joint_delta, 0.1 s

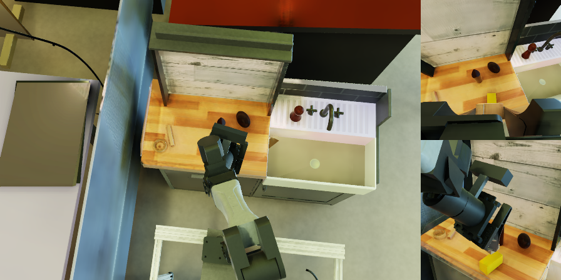R joints 23 76 25 1 24 27, 273 61 181, 69 -15 -71, -22 -98 0, 54. Camera -35 76 1418, 27 3 -96, 10 -100 0

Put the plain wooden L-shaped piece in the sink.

R357515461623347310459
